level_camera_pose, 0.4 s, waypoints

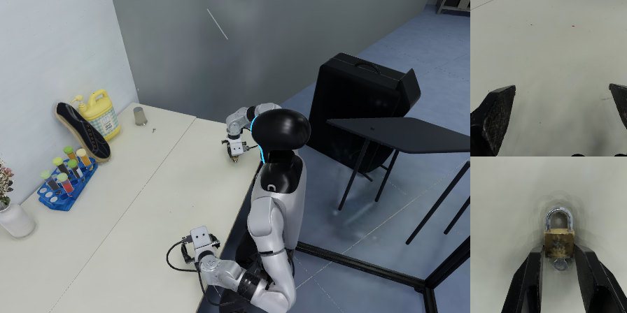R -4 923 958, 2 100 -3, -98 1 -19, 23. L -123 878 510, -36 47 81, 92 3 39, 82. Camera 938, 0 70 72, 100 0 0
R499731490502600497402501481023 L469719378464547581592503539082

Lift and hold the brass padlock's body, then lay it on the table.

R491722482493599488401492492000 L468719378465547581592501539043
